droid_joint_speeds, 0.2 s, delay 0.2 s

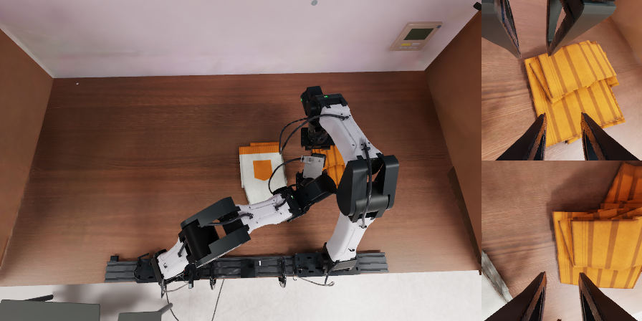R joints 6 116 95 -73 14 14, 369 -246 102, -6 -24 -97, -10 -96 25, 31. L joints -67 122 78 9 -22 -45, 284 -247 103, 64 -55 -53, -35 -83 44, 31. Camera 27 30 901, 36 -2 -93, -3 -100 1

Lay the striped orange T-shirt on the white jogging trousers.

[0.00, 0.02, 0.03, -0.02, 0.00, 0.00, 0.66, 0.01, 0.00, 0.00, 0.02, 0.03, 0.00, 0.66]
